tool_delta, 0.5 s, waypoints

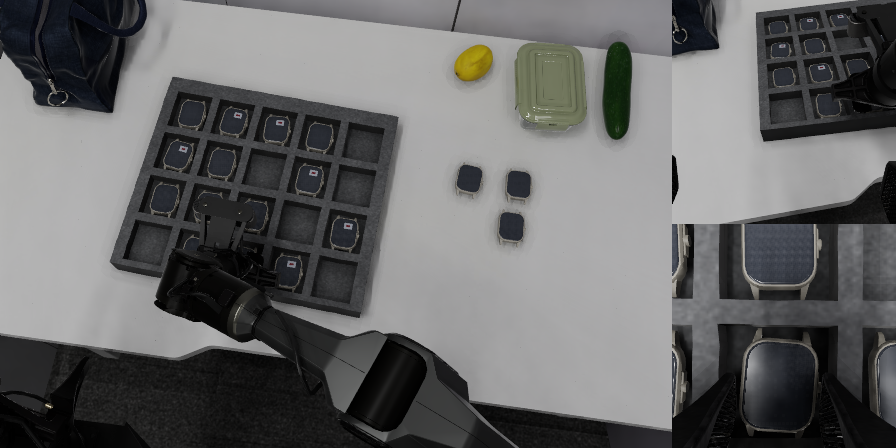R -137 898 280, 10 92 38, 98 -3 -21, 38. L -316 696 120, 20 57 80, 95 10 -31, 100. Camera 936, 0 93 36, 100 0 0

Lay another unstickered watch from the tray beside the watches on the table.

R517502462504502501487 L500500500
